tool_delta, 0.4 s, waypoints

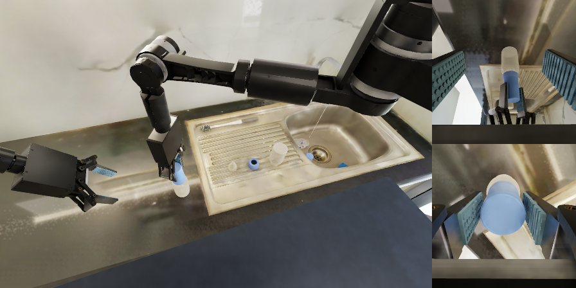R -126 567 325, 0 100 0, 29 0 96, 43. L -284 524 252, 51 84 17, -31 0 95, 77. Base. Head -17 53. Camera 709, 0 79 61, 100 0 0

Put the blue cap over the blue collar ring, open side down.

R500500498500500500514 L500500500500500500501 B500500500
